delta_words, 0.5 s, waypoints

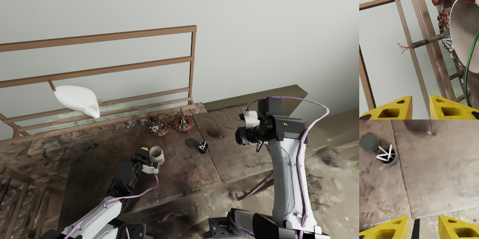R 261 509 338, -4 88 47, 100 0 8, 23. L -174 655 356, 24 18 95, -24 96 -12, 14. Camera 817, 0 76 65, 100 0 0

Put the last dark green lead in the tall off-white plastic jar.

R right 1 down 1 tipaway 0 L left 16 up 34 near 56 tipnear 4 ccw 1 tipleft 1 close 1
